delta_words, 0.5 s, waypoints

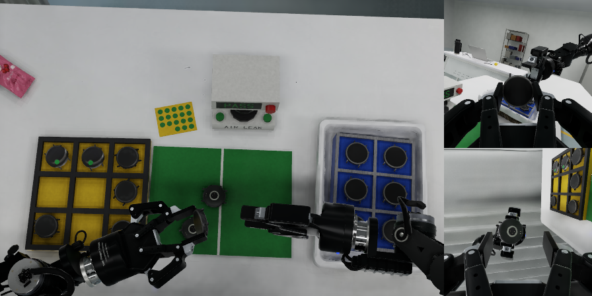R 40 859 141, -98 14 15, 14 99 -4, 64. L -42 853 129, 92 -13 36, 33 -24 -92, 46. Camera 1101, 0 96 28, 100 0 0

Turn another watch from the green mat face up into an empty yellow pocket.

R left 23 down 76 away 37 tipaway 25 ccw 9 tipright 22 open 1 L left 118 down 89 away 12 tipnear 16 ccw 9 tipleft 32 close 19
